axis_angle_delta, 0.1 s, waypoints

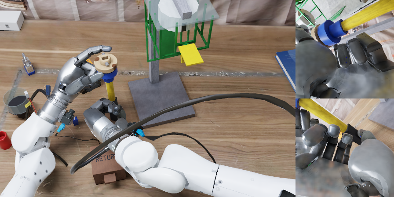R 563 145 99, 96 -17 -21, -18 -98 -4, 19, tips -45 -145 237, -46 -176 237, -11 -127 172, 11 -127 167, 23 -134 139. L 564 148 265, -10 -96 26, 99 -10 0, 71, tips -83 125 220, -83 211 220, -32 148 128, -13 150 125, 2 166 111. Camera -5 -6 892, 60 6 -80, 7 -100 -2

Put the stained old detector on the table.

right position: 0.0 0.0 -0.1; rotation: -0.67 0.20 -0.71 0.7; gripper: 0.0; thumb: 0.0 0.1 0.0; index: 0.1 0.1 0.0; middle: 0.0 0.0 0.0; ring: 0.0 0.0 0.0
left position: -0.2 -0.4 -0.2; rotation: -0.45 -0.01 0.89 0.1; gripper: 3.4; thumb: 0.4 0.9 0.1; index: 0.4 -1.0 0.2; middle: 0.0 0.0 0.0
